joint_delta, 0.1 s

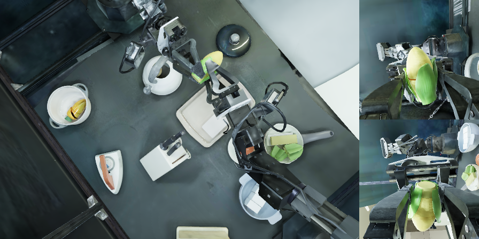R joints 1 -21 62 12 -43 82, 15 -80 250, 10 100 0, -2 0 -100, 34. L joints 6 9 30 32 -44 67, -13 -79 251, -26 -97 0, 2 0 -100, 43. Camera 148 21 766, -8 -10 -99, -78 62 0

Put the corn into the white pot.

R500500500498500502484 L500500500500500500478
